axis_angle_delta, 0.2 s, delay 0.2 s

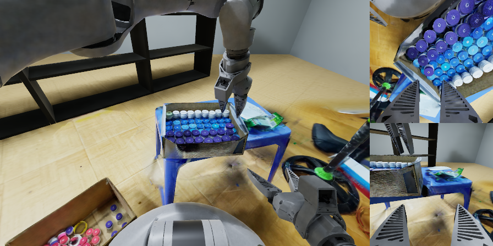R 334 -275 535, 93 -4 -37, -2 -100 4, 118. L 529 -175 651, 26 -20 -94, 60 80 -1, 52. Base. Camera 42 22 970, 79 -3 -61, -2 -100 2

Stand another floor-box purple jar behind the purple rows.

left position: -0.6 9.2 2.7; rotation: 0.25 0.17 0.95 4.4; gripper: 5.5
base: 0.0 0.0 -0.1
